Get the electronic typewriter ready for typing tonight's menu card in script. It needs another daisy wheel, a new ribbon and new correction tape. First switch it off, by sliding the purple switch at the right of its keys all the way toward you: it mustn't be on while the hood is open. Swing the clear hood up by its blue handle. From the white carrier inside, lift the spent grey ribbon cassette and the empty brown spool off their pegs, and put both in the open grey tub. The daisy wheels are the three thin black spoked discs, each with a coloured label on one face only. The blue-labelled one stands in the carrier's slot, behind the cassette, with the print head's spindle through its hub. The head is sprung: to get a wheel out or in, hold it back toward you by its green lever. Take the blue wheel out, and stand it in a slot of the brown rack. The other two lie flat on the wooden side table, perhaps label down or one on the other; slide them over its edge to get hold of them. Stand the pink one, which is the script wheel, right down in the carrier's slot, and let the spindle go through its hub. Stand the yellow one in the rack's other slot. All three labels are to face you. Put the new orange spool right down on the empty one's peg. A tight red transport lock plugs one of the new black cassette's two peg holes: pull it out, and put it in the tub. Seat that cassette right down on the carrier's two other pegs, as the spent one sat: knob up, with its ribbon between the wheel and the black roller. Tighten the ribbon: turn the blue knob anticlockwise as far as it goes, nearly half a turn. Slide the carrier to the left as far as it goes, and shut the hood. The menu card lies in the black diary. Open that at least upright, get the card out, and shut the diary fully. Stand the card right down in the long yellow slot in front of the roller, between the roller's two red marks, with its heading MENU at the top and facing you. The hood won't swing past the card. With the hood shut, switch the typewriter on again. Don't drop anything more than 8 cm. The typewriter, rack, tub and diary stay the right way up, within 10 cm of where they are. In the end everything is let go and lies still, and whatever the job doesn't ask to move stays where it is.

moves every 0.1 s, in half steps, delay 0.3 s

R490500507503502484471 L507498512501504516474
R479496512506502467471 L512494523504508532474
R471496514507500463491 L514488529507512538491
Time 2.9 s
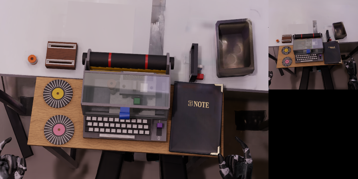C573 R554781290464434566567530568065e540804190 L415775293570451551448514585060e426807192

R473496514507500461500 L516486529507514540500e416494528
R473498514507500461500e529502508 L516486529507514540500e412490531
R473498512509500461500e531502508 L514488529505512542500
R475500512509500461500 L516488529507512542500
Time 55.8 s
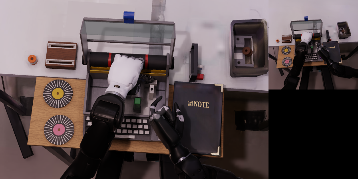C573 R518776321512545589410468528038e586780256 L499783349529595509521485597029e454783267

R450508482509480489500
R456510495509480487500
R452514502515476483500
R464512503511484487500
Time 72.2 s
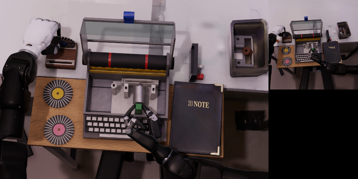C573 R501783322494528596401484498018e581777265 L439792382529595509515486598010e416761286

L496456502
L492454505
L496470504
L496484504
L496494500
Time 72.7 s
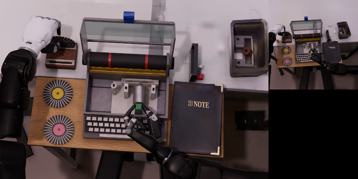C573 R501783322494528596401484498018e581777265 L439786382528596508517487598010e415760286

L496496500
L496496500
L496496502
hold
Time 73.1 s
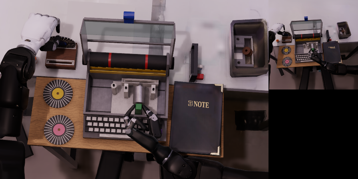C573 R501783322494528596401484498018e581777265 L439784382528596509517486598010e415760286

hold
hold
hold
hold
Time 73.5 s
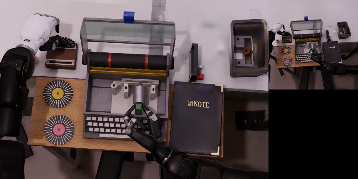C573 R501783322494528596401484498018e581777265 L439784382529595509516486598010e414760285

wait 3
L500504470498506506487
L498510440495514510487
L494516448497512508500
L490528447495508508500
L497528434493512511500
L497526432493512511500
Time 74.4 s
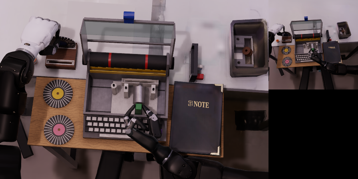C573 R501783322494528596401484498018e581777265 L439784375525597506522488597000e410765282

L493532430493512511500
L497534428493512513500e455530459
L497536430493512513500e457526461
L493536430495512512500
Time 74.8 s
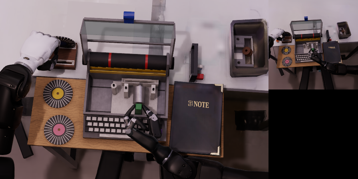C573 R501783322494528596401484498018e581777265 L439787363520598500530494595000e404771276

L494538426493512513500
L497538428493512513500
L499538430493512511500
L499540428493512511500
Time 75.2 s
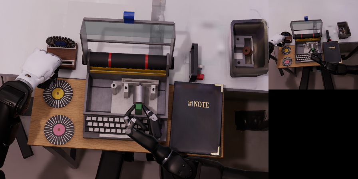C573 R501783322494528596401484498018e581777265 L439792350512599495539500592000e397776269

L497540430493512513500
L497540434493512513500
L498536440493512513500e470502470
L496532448493510511500e470498476
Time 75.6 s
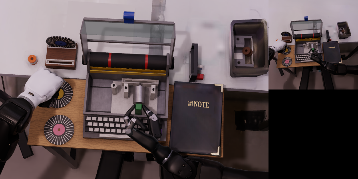C573 R501783322494528596401484498018e581777265 L440798336504600491546506589000e392780262

L495526458495508508500
L496516476496504504500
L500518478496504504500
L501518480496506506500
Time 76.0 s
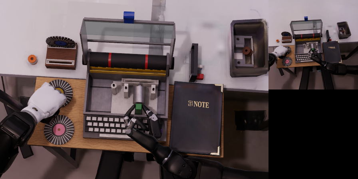C573 R501783322494528596401484498018e581777265 L439803327497599488551512585000e388781257

L498520478496506506500e484492495
L499516482498506506500e482488495
L497512486498504506500
L501510486498504504500
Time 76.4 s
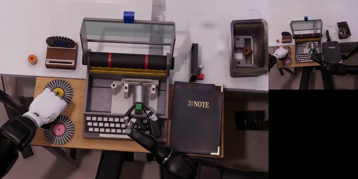C573 R501783322494528596401484498018e581777265 L440806323494599485553516583000e387781256

L501512486
L499512488498504504500
L499510490
L500504496
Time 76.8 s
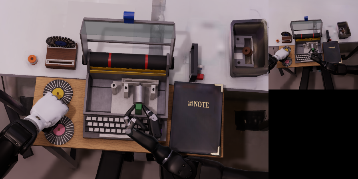C573 R501783322494528596401484498018e581777265 L440808321491599485555517582000e385780255

L500504496
L500504496
L500504496e494494500
Le494494500
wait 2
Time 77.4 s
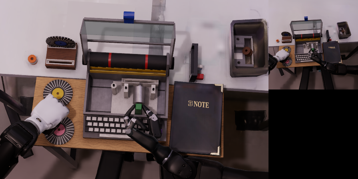C573 R501783322494528596401484498018e581777265 L440809320490598484556519581000e384780255

hold
L502512502
L502526502
L502536500
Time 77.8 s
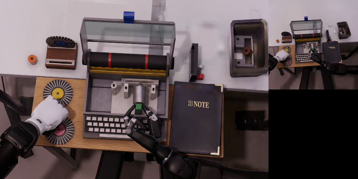C573 R501783322494528596401484498018e581777265 L439809320489598484556519581000e384780255

L502540496
L501524492
L497522484
L493520466494500502500
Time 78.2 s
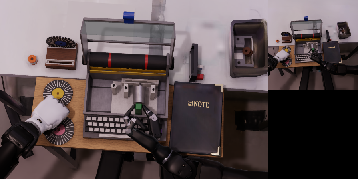C573 R501783322494528596401484498018e581777265 L440812322491599487555516582000e384781254

L490520451494500502500
L490522443492500503500
L488522441492500505500
L488522453492500505500
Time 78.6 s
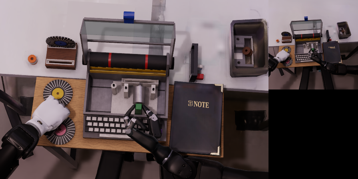C573 R501783322494528596401484498018e581777265 L440812319492599488556514582000e383782252

L491522467492500503500
L492518477492500503500
L495514482492500505500
L495504484492500505500
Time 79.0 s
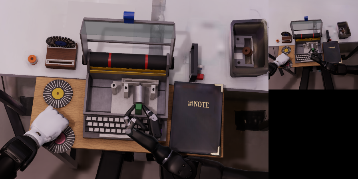C573 R501783322494528596401484498018e581777265 L439812313492599488556514582000e381783247

L495496486494500504500
L495478490
L498462496e481468519
L500470502e485472517
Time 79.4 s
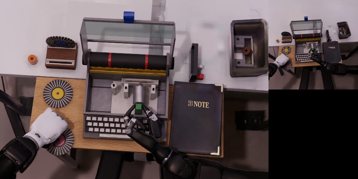C573 R501783322494528596401484498018e581777265 L439812311490598486555518582000e380782248

L496486504
hold
L500504496
L498502498
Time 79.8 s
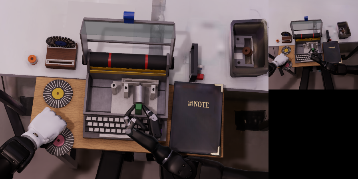C573 R501783322494528596401484498018e581777265 L438807311490598486555518582000e378779249

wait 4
L479502492491500485522
L461502483484500469522
L437504483484496469514
L434506479482494471500
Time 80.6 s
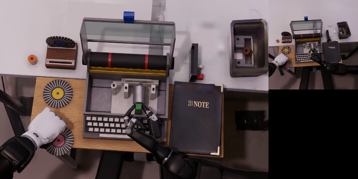C573 R501783322494528596401484498018e581777265 L439807309495598481558518580005e376778247

L440506476480492471500
L444504476480490469500
L450504476480488469500
L452504476478488472500
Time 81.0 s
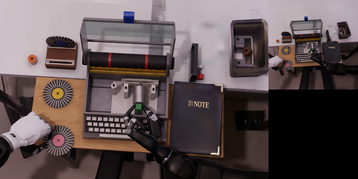C573 R501783322494528596401484498018e581777265 L429807305518593469560515579016e369775239

L460502475478486474500e478482468
L462500475478484474500e480484469
L466500474478484476500
L470502474476482476500
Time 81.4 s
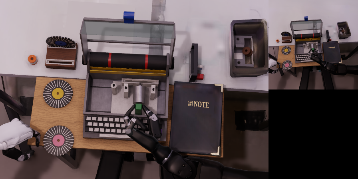C573 R501783322494528596401484498018e581777265 L420806300542580457556514582016e365772232

L476498476476480476500
L478500478476480478500
L482500477474478480500
L486500479474478480500
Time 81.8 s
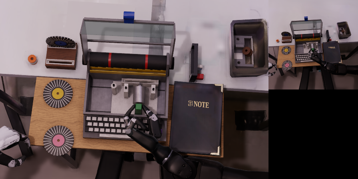C573 R501783322494528596401484498018e581777265 L415805296561563452549517585016e362771227

L489500481474478480500e503514464
L493502481474476480500e505516464
L499500484476474480500
L501504484475474482500
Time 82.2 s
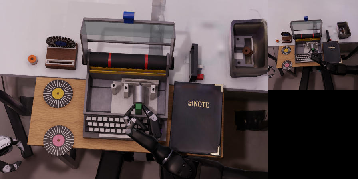C573 R501783322494528596401484498018e581777265 L411804293577544453539527588016e361771221

L501502486475474484500
L503504488475474484500
L507504489475474484500
L509506491475474486500
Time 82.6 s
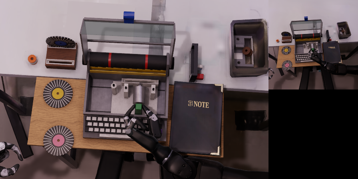C573 R501783322494528596401484498018e581777265 L411804290589525462527538588016e362772214

L514506493475472488500
L514506495475472488500
L516508495475474488500e493488484
L518510497475472488500e485476493
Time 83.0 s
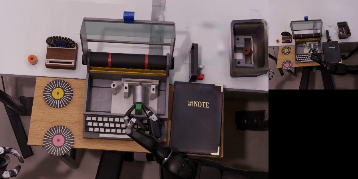C573 R501783322494528596401484498018e581777265 L412805289597509478514553584016e362773209

L518514495473474494500
L518514497473476494500
L520514501473476494500
L520514504474476496500e482470529
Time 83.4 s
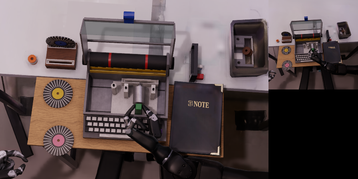C573 R501783322494528596401484498018e581777265 L415806289600497499503566575016e361771208

L523510508474476496500e488480533
L523508512476476498500
L525510514476476498500
L527512512476474496500
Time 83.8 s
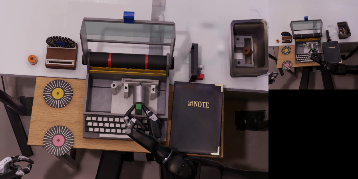C573 R501783322494528596401484498018e581777265 L418811289598494520493581558016e358767211

L529512514476476496500
L529510516475478494500e507508544
L521502512486488497500e499490542
L513498515490490501500
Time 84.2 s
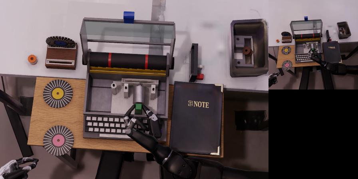C573 R501783322494528596401484498018e581777265 L421814290592498540485591539017e359768216

L507502518486484501500
L513502515486484499500e503494540
L515500511492490497500e499484538
L511500511490490501500
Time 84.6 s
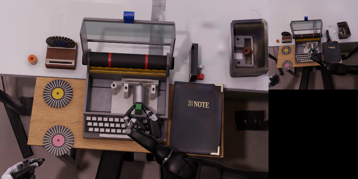C573 R501783322494528596401484498018e581777265 L424816292587503549483595525017e360768223

L507502514484484501500
L513500515484484499500
L513498511492492499500e504490532
L507496508e498484522
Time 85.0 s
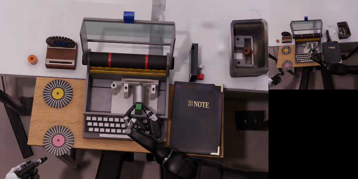C573 R501783322494528596401484498018e581777265 L426817292582508557482597512017e361768228

L500496506
L498496506
hold
hold
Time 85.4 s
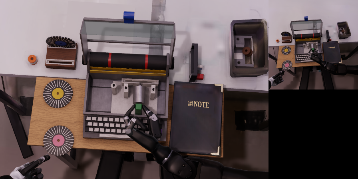C573 R501783322494528596401484498018e581777265 L428817293580510559482598508017e362768232

hold
hold
hold
L503500510496496502500
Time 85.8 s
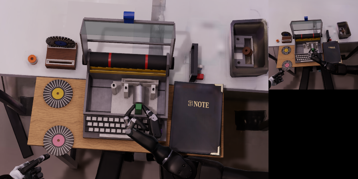C573 R501783322494528596401484498018e581777265 L428817294580510559482598508017e362768233

L505500518494494504500
L510496521496496504500
L509498513e501478536
L509498511500498502500e499470538
L503496516498498506500
L505494520498498504500
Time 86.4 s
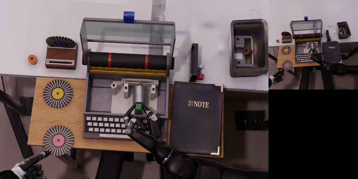C573 R501783322494528596401484498018e581777265 L429817296578513562480598504017e363767237

L509494517498498502500
L507500510e505478534
L504500506e500476526
L498496506
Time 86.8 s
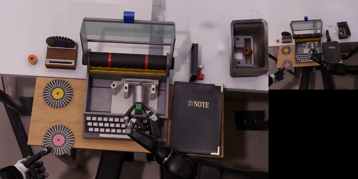C573 R501783322494528596401484498018e581777265 L429817298576517563477597501017e364764243

L496496504
hold
hold
hold
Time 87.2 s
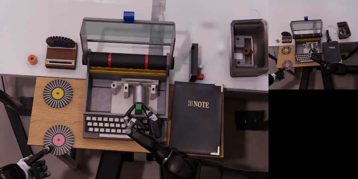C573 R501783322494528596401484498018e581777265 L430817299576517563477597501017e364762246

hold
L500500500498500502480
L500500500498500502480
hold
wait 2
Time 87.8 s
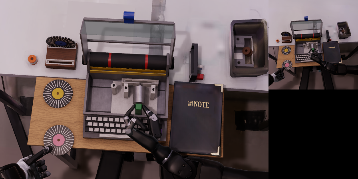C573 R501783322494528596401484498018e581777265 L430816299576518563477597501003e364762246

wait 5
L500484502
L498466502
L498458502508504497500
L498456506516508497500e482452507
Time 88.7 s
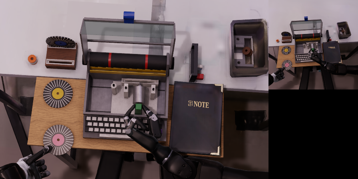C573 R501783322494528596401484498018e581777265 L430816299576519563476597500003e364760246

L496466502524514498500e480454496
L490468503532520500500
L490474499534522499500
L490478495532522500500
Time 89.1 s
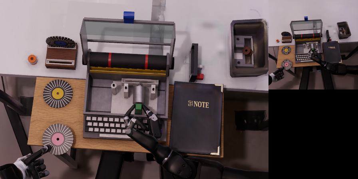C573 R501783322494528596401484498018e581777265 L430809299579511560478597510003e361756246

L491480493530520500500
L492480495530520500500
L494480498532520500500
L494480498532518502500
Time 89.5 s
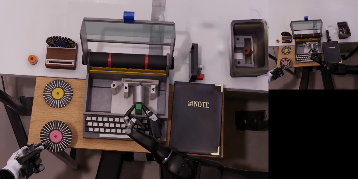C573 R501783322494528596401484498018e581777265 L430801302588495548484591538003e358751242

L498482498532516502500
L500482500534516501500
L502486502534516503500
L502486502534514503500
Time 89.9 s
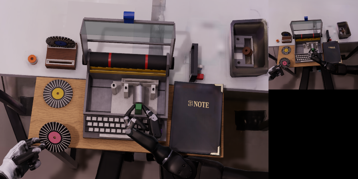C573 R501783322494528596401484498018e581777265 L430796303593486533491579561003e356751238

L504486504534514501500
L508488505536514503500e507536481
L511488507536512505500e511544481
L511488507534510503500
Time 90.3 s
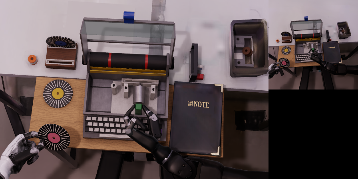C573 R501783322494528596401484498018e581777265 L430791304597481518497560580003e356753236

L513492507534510503500
L515490511536510505500
L519490511537508507500e523558488
L521490512539506507500e529564484
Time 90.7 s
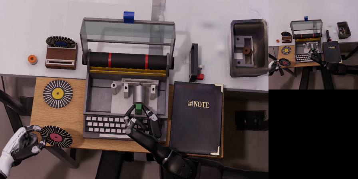C573 R501783322494528596401484498018e581777265 L433787307598483504502535593003e359760234

L521496512535502505500
L521500508529502506500
L517496509522502504500e527544492
L513494509518502503500e527544488
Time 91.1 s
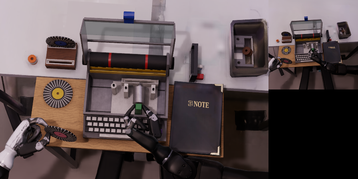C573 R501783322494528596401484498018e581777265 L437784309599489495506509599003e363768233

L511498507514500503500
L513502507512500505500
L513498509514500505500e524532494
L511494509516500505500e527536492
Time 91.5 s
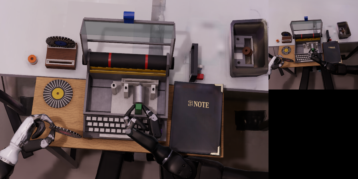C573 R501783322494528596401484498018e581777265 L440782311599493492507494600003e367776233

L506498506508498501500
L502506500
L500506498
L500506500
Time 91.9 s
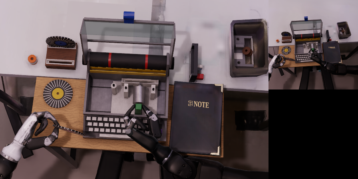C573 R501783322494528596401484498018e581777265 L442781312600496492508485599003e371780232

L500506500
hold
hold
hold
hold
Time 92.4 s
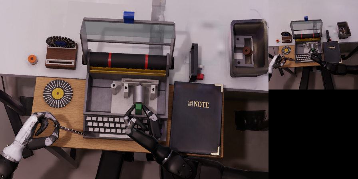C573 R501783322494528596401484498018e581777265 L442781312600497492507485599003e371781232

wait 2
L515494509515500507500
L527490518531498512500
L536480525537496511500e546538521
L540478527537496511500e552540522
L540478529537494511500
